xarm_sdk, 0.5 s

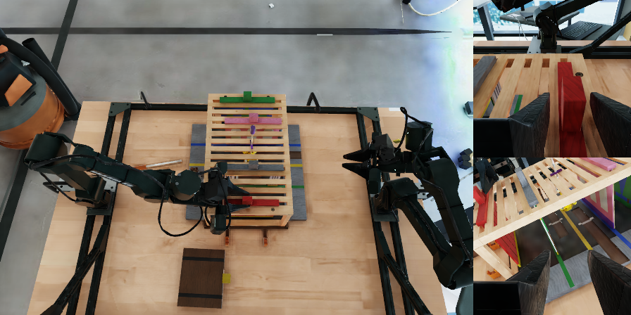R 72 -291 214, 18 91 -37, 90 -30 -31, 30. L -42 -6 203, 1 -95 -31, -100 -1 1, 31. Camera -297 12 1047, 41 1 -91, 2 -100 0
right.set_servo_cartesian([72.3, -291.0, 214.2, -140.6, -61.2, 36.0])
right.set_gripper_position(318)
left.set_servo_cartesian([-41.9, -6.3, 203.5, 178.9, -71.9, -88.1])
left.set_gripper_position(327)

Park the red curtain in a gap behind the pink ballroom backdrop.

right.set_servo_cartesian([72.1, -291.2, 213.9, -140.6, -61.2, 36.0])
right.set_gripper_position(320)
left.set_servo_cartesian([-42.1, -8.3, 207.8, 178.9, -71.8, -88.1])
left.set_gripper_position(0)
